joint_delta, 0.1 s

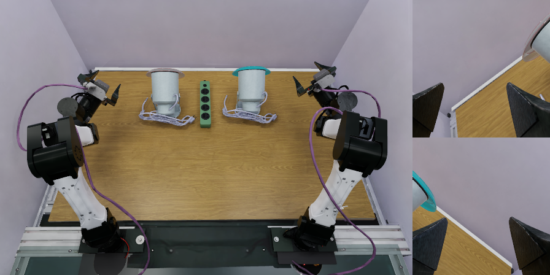R joints -17 117 60 81 -45 -17, 531 -351 230, 82 49 28, 28 -79 55, 82. L joints 17 112 52 79 43 20, 509 358 209, 87 -44 23, -27 -81 -53, 82. Camera -140 16 854, 53 -1 -85, -1 -100 1

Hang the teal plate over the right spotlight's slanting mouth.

R498506501491499499501 L500500500500500500501
